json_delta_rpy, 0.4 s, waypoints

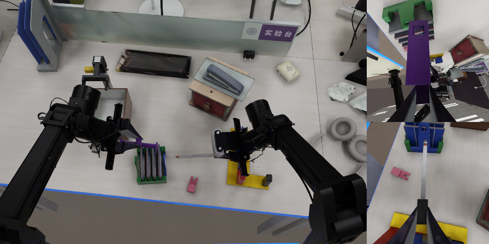R 325 -115 78, -1 60 -80, 100 4 2, 17. L 317 122 196, 4 -69 -72, 98 -10 15, 20. Camera 1 0 953, 44 0 -90, -1 -100 -1

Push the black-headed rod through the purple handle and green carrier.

{"right": {"position": {"x": -2.6, "y": 2.9, "z": 2.1}, "rotation": {"roll": 1.2, "pitch": 0.8, "yaw": 0.4}, "grip": 0.00}, "left": {"position": {"x": -4.8, "y": -15.3, "z": -2.1}, "rotation": {"roll": -5.8, "pitch": 7.7, "yaw": 6.5}, "grip": 0.00}}
